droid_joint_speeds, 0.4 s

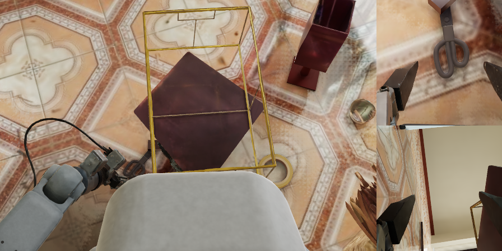R joints -59 74 -21 62 -74 2 45, 431 76 203, 73 68 12, -7 -10 99, 76. L joints 63 -47 5 -88 -15 28 22, 393 186 67, 38 -39 -84, -74 -67 -2, 75. Camera 11 9 1354, 37 -1 -93, -2 -100 0

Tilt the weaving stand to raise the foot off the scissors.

[0.00, 0.00, -0.01, 0.02, -0.03, -0.04, -0.03, 0.25, -0.02, -0.01, 0.00, 0.02, -0.01, 0.05, 0.01, 0.25]
